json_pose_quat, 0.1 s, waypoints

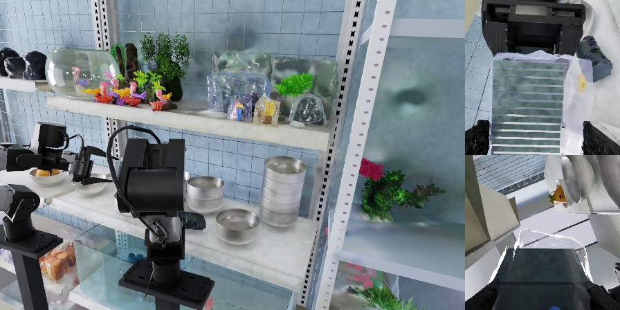R 195 -11 178, 36 92 -14, -39 1 -92, 46. L 162 41 187, 39 -90 -19, -42 2 -91, 64. Camera -476 -515 507, 91 27 -31, 30 -95 5
{"right": {"position": [0.195, -0.011, 0.178], "rotation": [0.656, -0.702, 0.276, 0.003], "gripper": 0.046}, "left": {"position": [0.162, 0.041, 0.187], "rotation": [0.008, -0.299, 0.713, -0.635], "gripper": 0.064}}

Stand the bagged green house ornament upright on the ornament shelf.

{"right": {"position": [0.194, -0.011, 0.179], "rotation": [0.659, -0.701, 0.272, 0.002], "gripper": 0.000}, "left": {"position": [0.143, 0.055, 0.189], "rotation": [-0.011, -0.281, 0.723, -0.631], "gripper": 0.065}}
